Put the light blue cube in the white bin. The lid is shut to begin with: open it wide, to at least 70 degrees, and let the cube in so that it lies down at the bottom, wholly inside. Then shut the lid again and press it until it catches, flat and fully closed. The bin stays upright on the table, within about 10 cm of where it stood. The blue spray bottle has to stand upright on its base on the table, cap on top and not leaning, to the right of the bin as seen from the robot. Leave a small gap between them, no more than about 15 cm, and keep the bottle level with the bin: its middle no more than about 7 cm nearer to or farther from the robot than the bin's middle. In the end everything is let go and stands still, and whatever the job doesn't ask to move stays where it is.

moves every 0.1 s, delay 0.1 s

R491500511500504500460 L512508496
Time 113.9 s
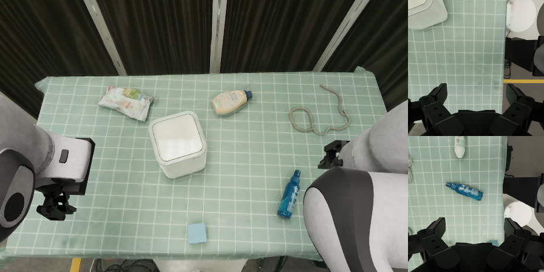C568 R561644280499600500494500400085e554560161 L432648282499600496497496400085e430559166

R483500523500509500460 L524516493500499500500
R470501539500515500460 L545529486501498500500
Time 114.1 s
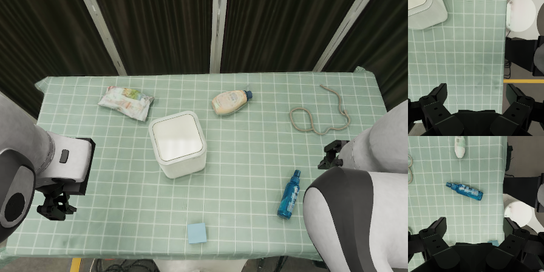C568 R561644280500600500492500400077e554559162 L433648281499600496497496400085e430559166

R460504551499518500460 L561541481501496499500
R454508557498521501460 L570549476501496499500
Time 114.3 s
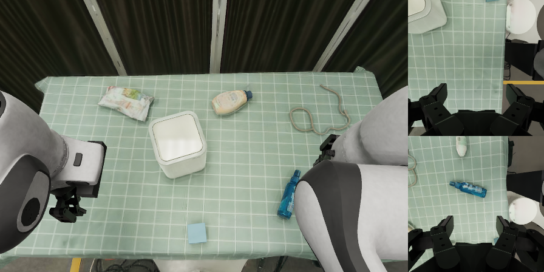C568 R557643285500600502485502401058e554558165 L439651280499600496497496400085e430560166

R451510560498522501460 L572552474502495499500
R448513558498523502460 L571553474502495499500
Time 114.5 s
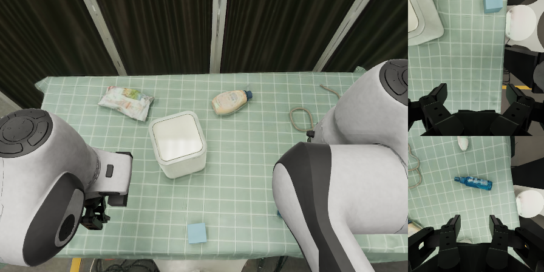C568 R551643292501600502475502403038e553556173 L450658277499600497499497400085e430560166

R446514555498524502467 L570553475501495500500
R442516550498525502477 L570553476501495500500
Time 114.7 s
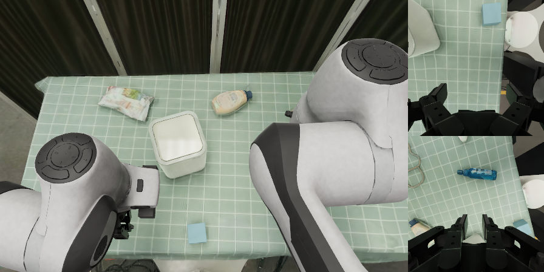C568 R544644299501600502464502407018e552553181 L461665273499600498500498400085e430559167

R440517546498525502487 L571553477500494499500
R435520541498526502500 L570555477499494499500
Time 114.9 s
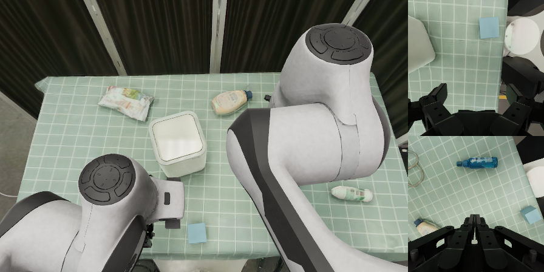C568 R536646306501600502453502412002e551552189 L471671270499600500502500400085e430558170

R432522536498526502500 L569558478499494499500
R429525530499527502500 L554561482498495499500
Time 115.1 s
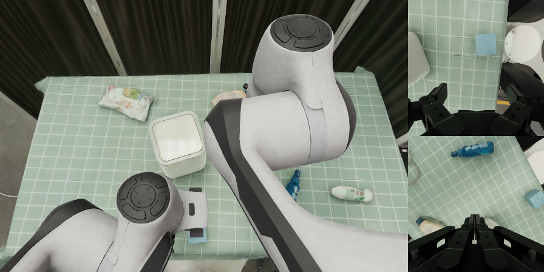C568 R526648311501600501442501418001e550552197 L481678267499600501504502400085e433556176

R428527525499526501500 L542563486497495498500
R429530519499526500499 L526554492497495498500
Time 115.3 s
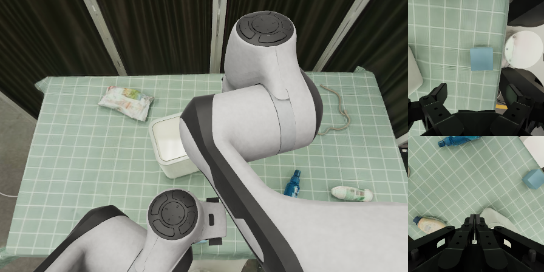C568 R516651314500600501432500427001e549553204 L489686264499600503506503400085e436554184

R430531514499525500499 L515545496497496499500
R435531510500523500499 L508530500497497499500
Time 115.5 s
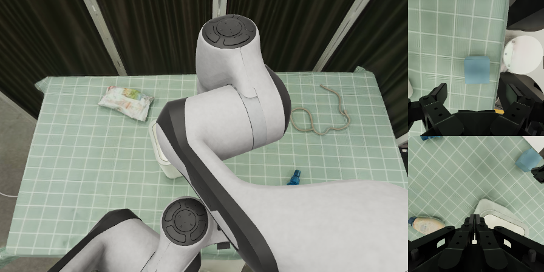C568 R505655315499600500423500436001e548554210 L493693262500600502508502400085e440553193

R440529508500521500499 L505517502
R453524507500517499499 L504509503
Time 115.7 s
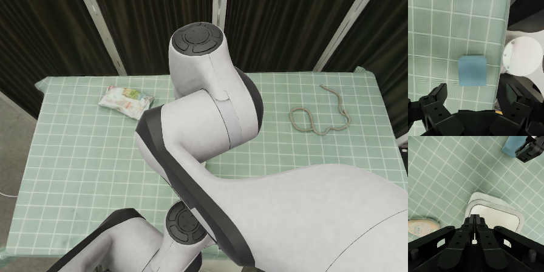C568 R495659316499600500416499445001e547555215 L493698262500600500509500400085e442553199

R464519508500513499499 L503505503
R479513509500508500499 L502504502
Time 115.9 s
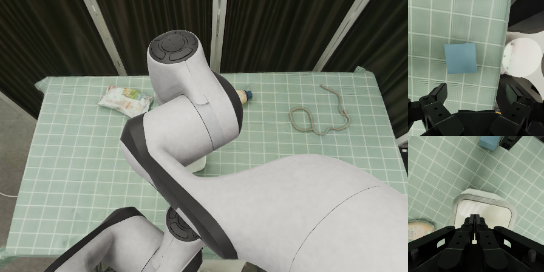C568 R488662315500600500412500452001e545556219 L494698262500600500509500400085e443553200

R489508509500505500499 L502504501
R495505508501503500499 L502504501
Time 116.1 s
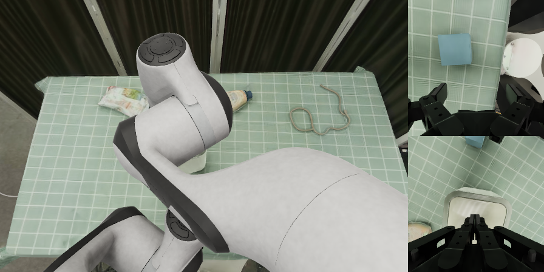C568 R485664316500600499410499455001e545557221 L494698262501600500509500400085e443553201

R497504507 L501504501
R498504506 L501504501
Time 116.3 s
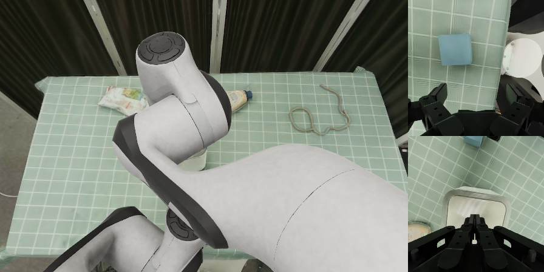C568 R485664316499600499410499456001e544557222 L494698262501600500510500400085e443553201

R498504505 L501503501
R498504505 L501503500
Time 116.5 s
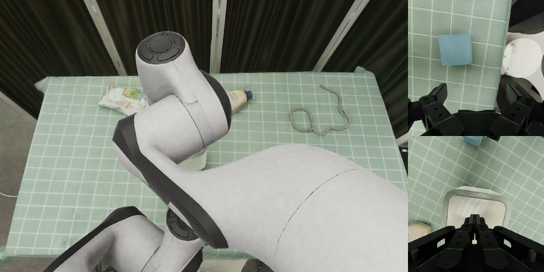C568 R485664316499600499410499457001e544557222 L494698262501600500510500400085e443553201

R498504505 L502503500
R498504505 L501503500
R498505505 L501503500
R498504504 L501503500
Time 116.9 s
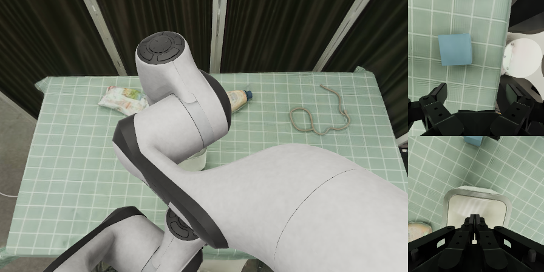C568 R485664317500600500410499457001e544557222 L494698262501600500510500400085e443553201

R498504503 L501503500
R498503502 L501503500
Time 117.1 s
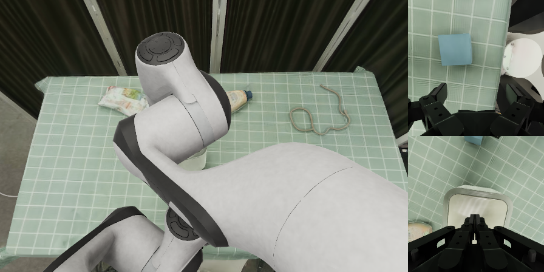C568 R485664317500600500410500457001e544557223 L494699262501600500510500400085e443553201

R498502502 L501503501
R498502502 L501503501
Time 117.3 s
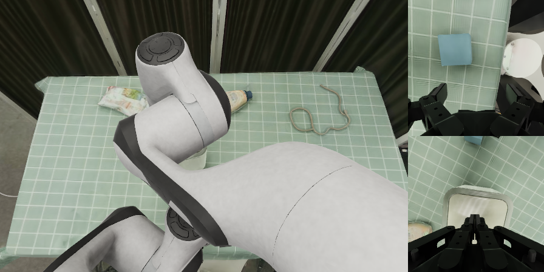C568 R485664317500600500410500457001e544557223 L494699262501600500510500400085e443553201

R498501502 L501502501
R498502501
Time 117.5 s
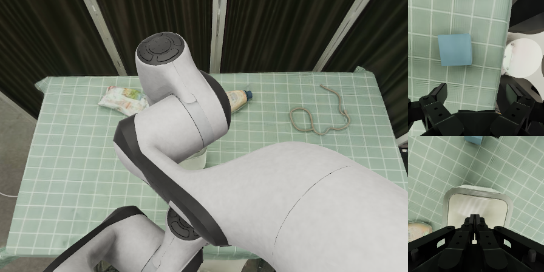C568 R485664317500600500410500457001e544557223 L494699262500600500510500400085e443553202

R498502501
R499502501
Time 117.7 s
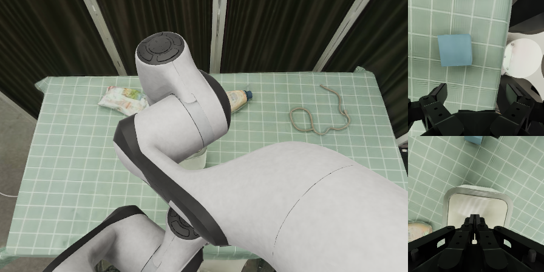C568 R485664317500600500410500457001e544557223 L494699263501600500510499400085e443553202

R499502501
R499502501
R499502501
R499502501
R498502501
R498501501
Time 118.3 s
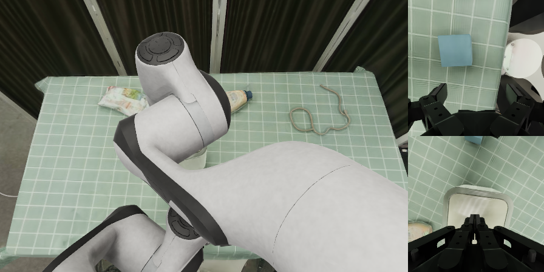C568 R485665317500600500410500457001e544557223 L494699263500600500510500400085e443553202

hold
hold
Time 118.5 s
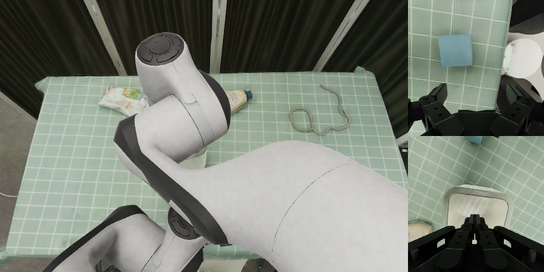C568 R484665317500600500409500457001e544558223 L494699263500600500510500400085e443553202

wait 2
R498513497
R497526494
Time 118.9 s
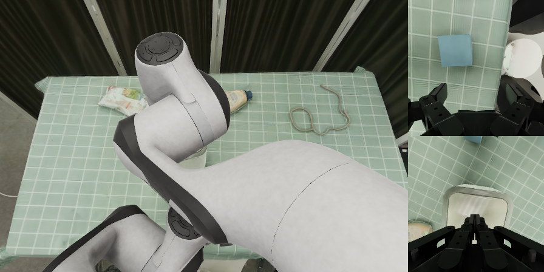C568 R484665318500600500409500457001e544558224 L494699263500600500510500400085e443553202

R498535493
R500540492
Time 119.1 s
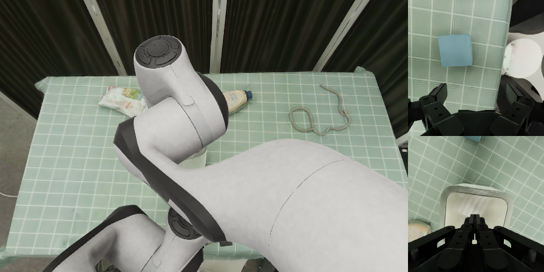C568 R483668318500600501410500457001e544558225 L494699263500600500510500400085e443553202

R502537493
R504533495
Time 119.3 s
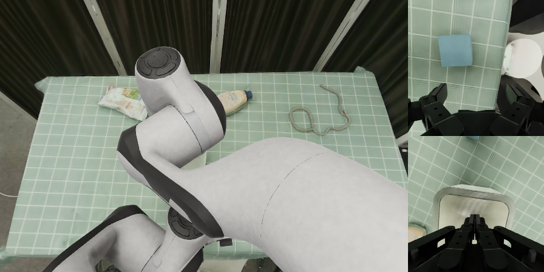C568 R482673317500600500410500457001e544559228 L494699263500600500510500400085e443553202

R504522496
R505515496
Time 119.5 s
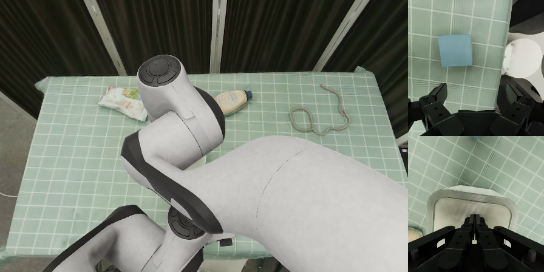C568 R482677317500600500410500457001e543560229 L494699263500600500510500400085e443553202

R505502496
R505489495
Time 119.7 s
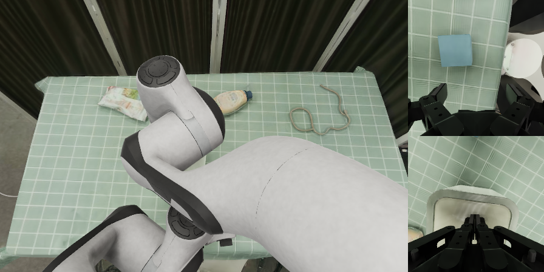C568 R482677317500600501410500457001e543560229 L494699263500600500510500400085e443553202

R508472489496504500499
R510456482492507500499
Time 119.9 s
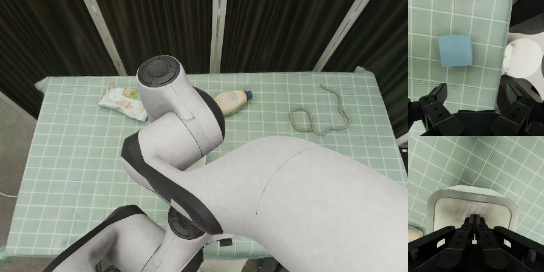C568 R482676317500600501409500457001e543560229 L494699263500600500510500400085e443553202

R518453475488511500540
R526457472486513500540
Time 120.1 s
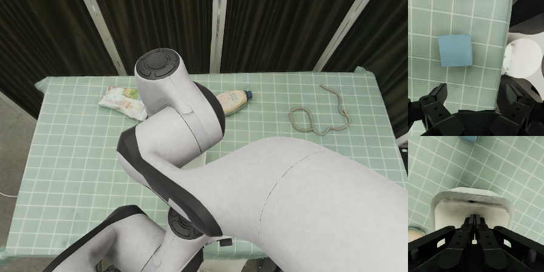C568 R483671315500600498408499461003e544559227 L494699263500600500510500400085e443553202

R544481473484515500540 L508499507500499500493
R558503474482517500540 L517498514500498500493
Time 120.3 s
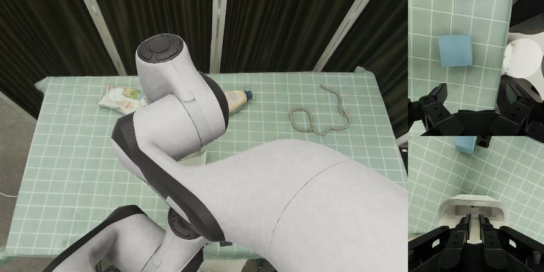C568 R486665312500600492406497467018e544558223 L494699263500600500510500401084e443553203

R571523475480519501540 L529497523500497500495
R577535474479520502540 L537498529499496500500
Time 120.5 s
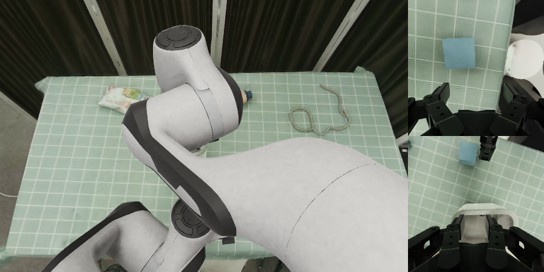C568 R494665310500599484403496475036e546557222 L496699265500600501511501401078e444553204

R578539472479520502531 L535509526498497500500
R575539472479519503522 L529521521497497500500
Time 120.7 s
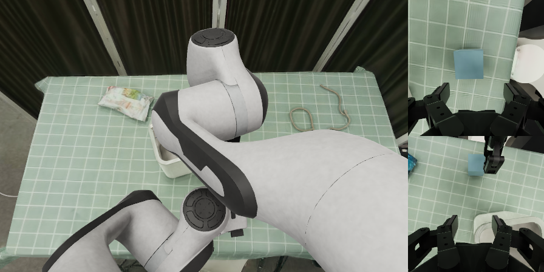C568 R506671308498597475401495487055e548557224 L501698269500600503512503401078e445554209

R572537472479518504513 L518531511496498500500
R570536473479518505500 L510536505496498500500
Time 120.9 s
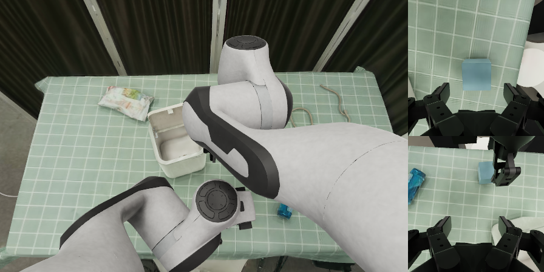C568 R518677305496594466400495498071e551558227 L505700273500600503513503401078e446555216

R569535474479518505500 L505532502496498500500
R568535475479518506500 L502525501
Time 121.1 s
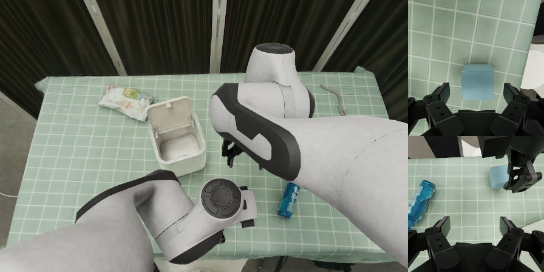C568 R530683302493590458400496509072e554560231 L507705273500600502514502401078e447557224

R566535476479518506500 L502515501499499500460
R564534478480518506500 L502507501500500500460
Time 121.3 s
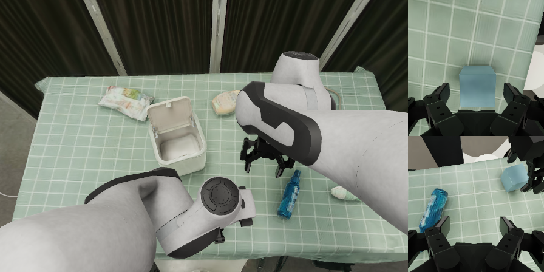C568 R542690299488586450402498519072e557562235 L507709273500600500515500401077e447559229

R556529483482517507500 L502502501500500500460
R549525488484515507500 L501500501501500501460
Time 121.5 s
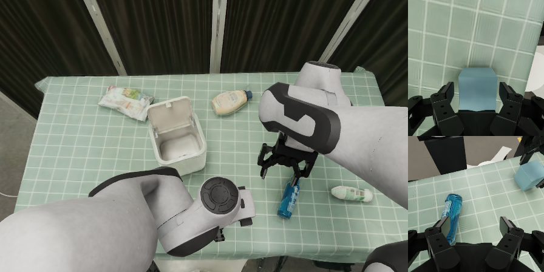C568 R553696295483581444404500529072e562565240 L507710273501600499515499401061e448560231

R535517492487511507500 L501499501501500501460
R523510496490508506500 L500500501501500501460
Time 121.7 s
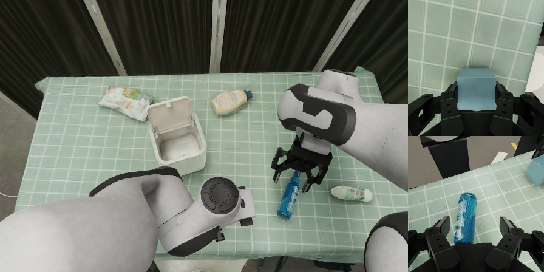C568 R562700293478576440407502537072e566569245 L507710273501600499515499401045e448560231

R509502499494504506500 L500500501500500501460
R499496500497502506500 L499500501500500501460
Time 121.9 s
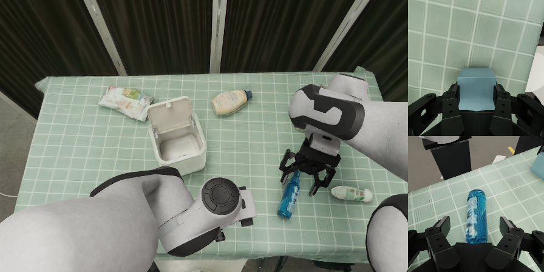C568 R567703292475573437409504541072e568572248 L507710273501600500515500401042e448560231

R495493500498501506500 L498488500500500501460
R494491499499500506500 L497475499
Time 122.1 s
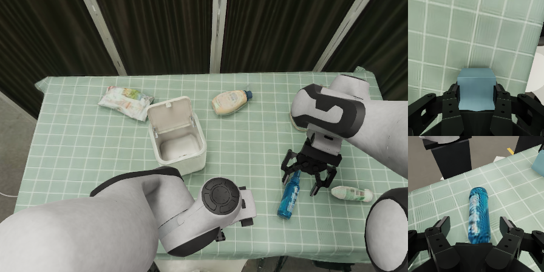C568 R567704292474573437409504542072e569573249 L507710273501600500515500401042e448560231

R494491499499500506500 L495456502
R494492499499500505500 L490439505
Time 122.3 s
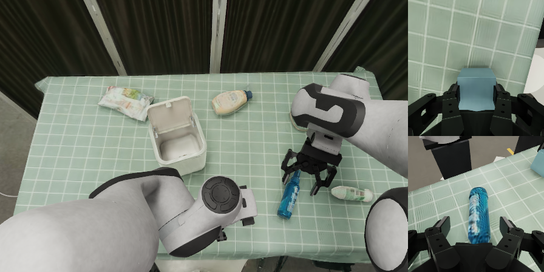C568 R567704292474573436409504542072e569573249 L509708273502600499516498401042e448559229

R494492498499500505500 L487432507502502503490
R494492498499500505500 L485431507502503503490
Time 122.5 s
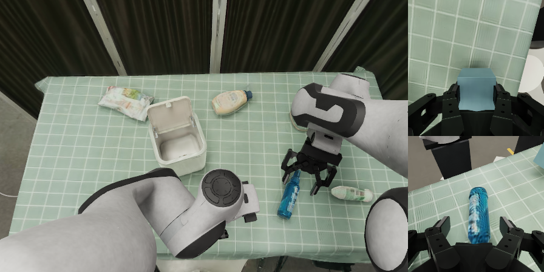C568 R567704292474573437409504542072e569573249 L509701274502600498517498401042e447557222

R494492498499500505500 L486444503502503502490
R494492498499501505500 L488457500
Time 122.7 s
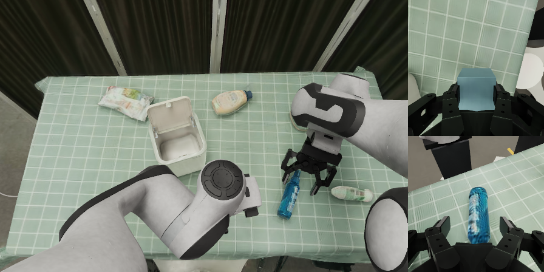C568 R567704293474573437409504542072e569573249 L508692277501600499516499401042e445554213

R494492498499501505500 L491473496
R495493498499500505500 L493485494
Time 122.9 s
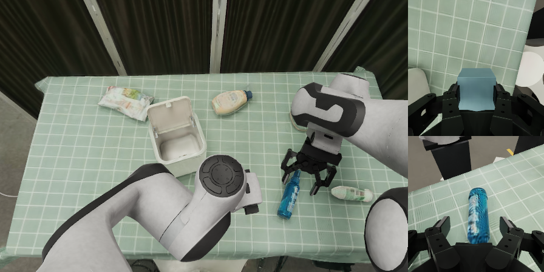C568 R567704292474572436409504542072e569573249 L507686278501600501516501401042e444553207

R496494498499500505500 L494491493
R496494498499500505500 L495494493
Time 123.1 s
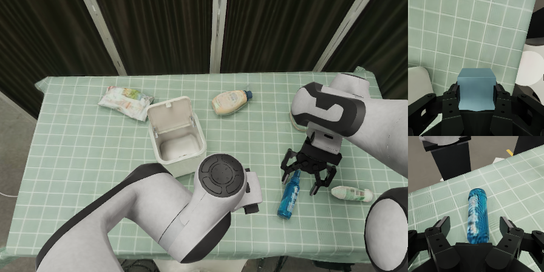C568 R567703292473572436409504542072e569573249 L506685278500600502516502401042e444553205

R496495499500500505500 L495494493
R496495499500500505500 L495494493
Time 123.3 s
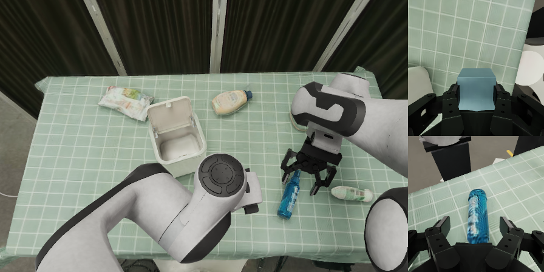C568 R567703292473572436409503542072e569573249 L506685278500600502516502401042e444553205

R496495499500500505500 L495494493
R496495499500500504500 L495494493
R496495499500500504500 L495494493
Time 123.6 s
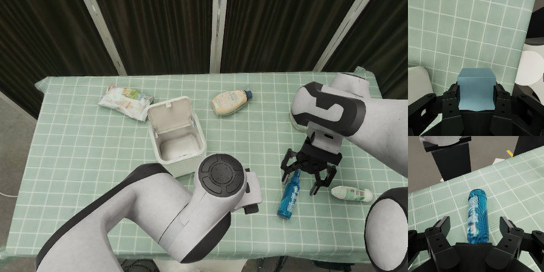C568 R567703292473572436409503542072e569573249 L506685278500600501515501401042e444553205

R496495499500500504500 L496494495
R496495499500500504500 L497495496
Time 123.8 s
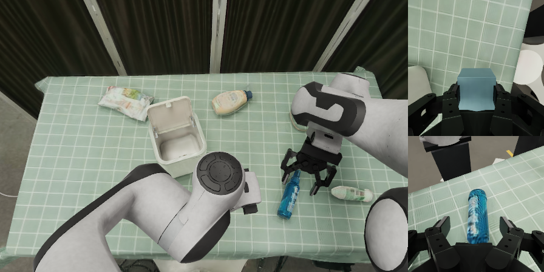C568 R567703292473572436409503542072e569573249 L505684277500600500515500401042e444553204

R496495499500501504500 L499497496
R497495499500501504500 L499499496
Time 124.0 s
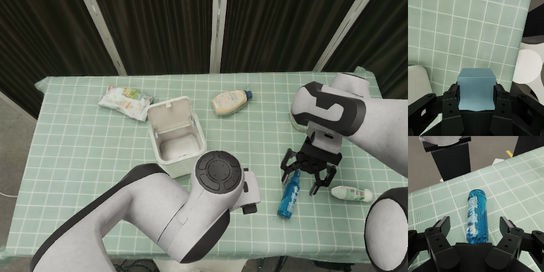C568 R566703292473572436409502542072e569573249 L505683277500600500515500401042e444553203

R499496499 L499501496
R500497499 L499501497
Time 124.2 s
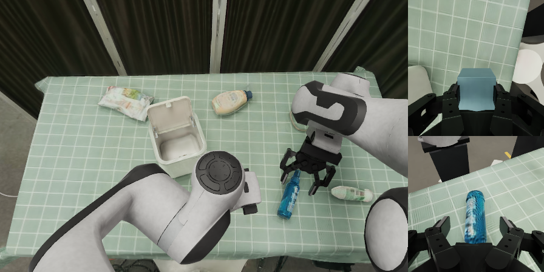C568 R566703292471571436409501542072e569573249 L505683277500600500514500401042e444553203

R500497499 L498501497
R500497498 L498501497
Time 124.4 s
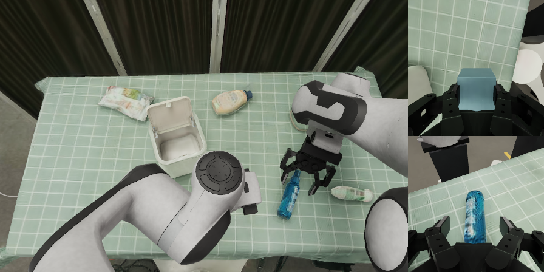C568 R566703292471571436409501542072e569573249 L505683277500600500514500401042e444553203

R500497498 L498501497
R501497498 L499501497
R501497498 L499501497
R501497498 L499501497
R500498499 L499500498
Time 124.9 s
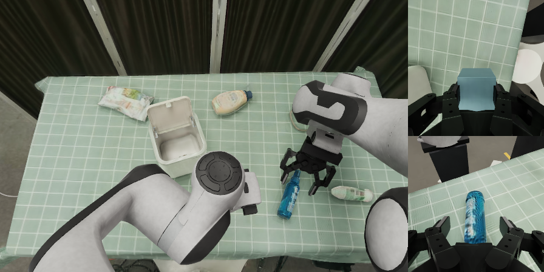C568 R566703292471571436409500542072e569573249 L505683277500600500514500401042e443553203

R500498499 L499500498
R499498500 L499500498
